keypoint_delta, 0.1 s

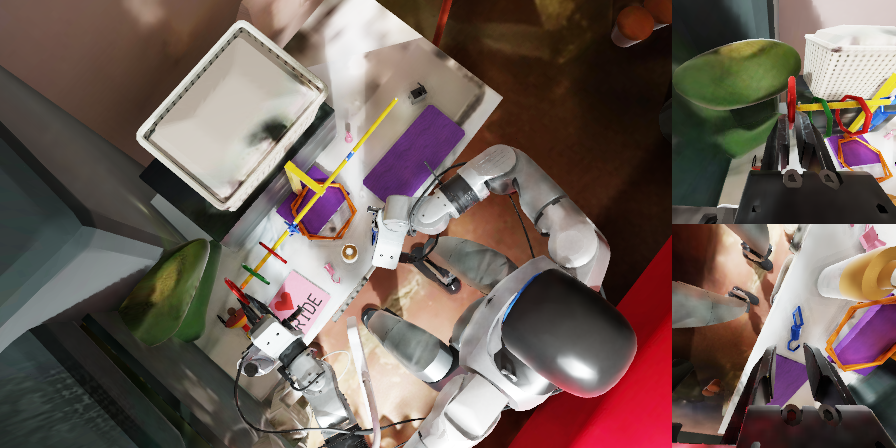R 103 1109 146, -8 100 -2, -98 -8 20, 28. L -147 939 -3, -68 21 70, 71 -1 70, 5. Camera 1170, 0 99 14, 100 0 0

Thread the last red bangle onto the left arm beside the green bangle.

R494492507495502500487498503 L513506515493504493502504500
